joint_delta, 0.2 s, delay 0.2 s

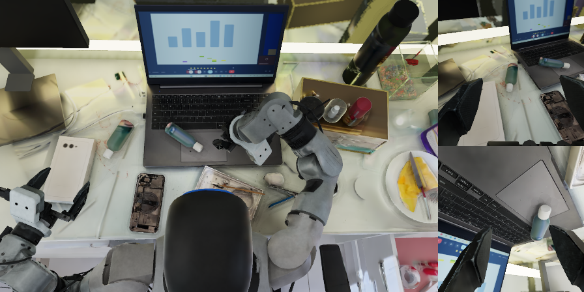R joints -82 -41 40 9 -54 -91 48, 298 -38 93, 27 32 -91, -77 64 -1, 60. L joints 14 45 94 -44 -37 80 -80, 164 285 183, 90 -35 -25, -36 -93 1, 82. Camera -8 10 839, 35 -4 -94, -2 -100 4

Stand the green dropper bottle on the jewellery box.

R480558516531482517503501
